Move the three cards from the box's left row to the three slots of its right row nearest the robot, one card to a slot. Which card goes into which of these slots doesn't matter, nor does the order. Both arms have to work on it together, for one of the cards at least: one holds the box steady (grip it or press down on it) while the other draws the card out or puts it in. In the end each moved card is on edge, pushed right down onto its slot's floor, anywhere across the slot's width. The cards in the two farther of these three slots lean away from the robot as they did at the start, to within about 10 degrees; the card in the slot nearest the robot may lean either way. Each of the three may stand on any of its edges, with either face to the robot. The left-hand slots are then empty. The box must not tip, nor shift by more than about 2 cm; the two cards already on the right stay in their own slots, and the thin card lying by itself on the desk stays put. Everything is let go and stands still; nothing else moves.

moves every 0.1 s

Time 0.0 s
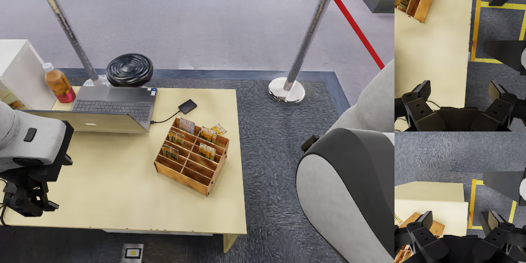C557 R552614287499600501501501400085e553530168 L427613290500600501502501400085e428530171

R494505508501502505460 L507502507499501500460
R488510516502504510460 L515504514498503500460
R486514521503505512460 L524507523497505501460
R486514521503504511460 L525507526497504501460
R486511519503504511460 L525506525498504500460
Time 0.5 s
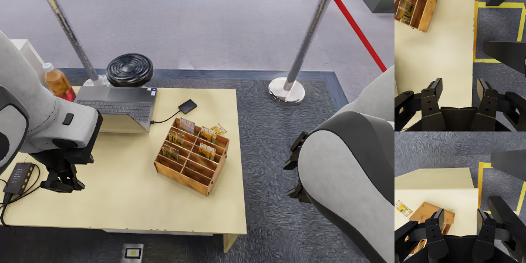C557 R546619295482598506493505400046e555527175 L436616298499600498495498400047e428525183

R486512518502504511460 L524506524498504500465
R487512519502504511460 L525507524497505501475
R486512519503504511469 L525507525497505501485
R486511520503504511479 L525506526497504500495
R486512519503504511490 L524506525497504500500
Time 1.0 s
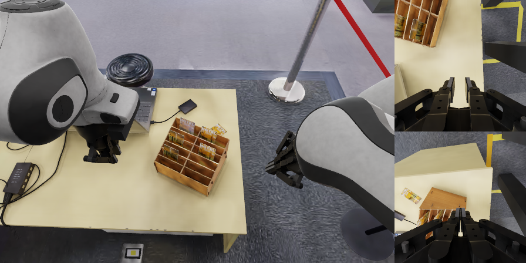C557 R538625305464592512484506401001e558524186 L449620311498600493486493401017e430522202

R487512520502504511500 L525507524497505501500
R487511520503504511500 L526507524497505501500
R487511521503504511500 L524506524497504501500
R486512520503505511499 L523505524496504501500
R486512520503505511499 L524506525496505501500
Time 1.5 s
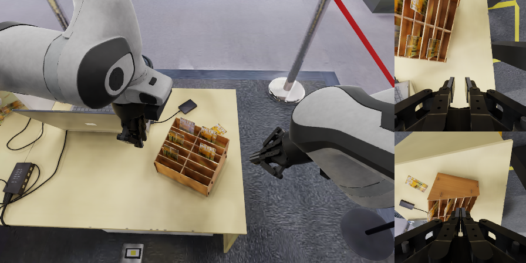C557 R531631315447583520474506404001e560522199 L462624324496599488477487403017e433524221

R487511520503504511499 L525506525497505501500
R487511520503504511499 L525507524497504501500
R487511521503504511499 L524507524497504501500
R486512521503504511499 L524507526497505501500
R487511520503504512499 L523507526497505501500
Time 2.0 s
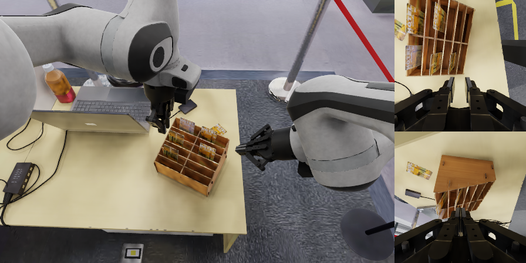C557 R524637324433569528465504406001e557523214 L475628337494598483469482407017e438530240

R488511520503505512499 L522508525497505501500
R488511520503505511499 L521508526497505501500
R486512520503504510499 L521509527497505502500
R489509517502503509499 L518510526497504502500
R493507513502503507499 L514510523497503501500
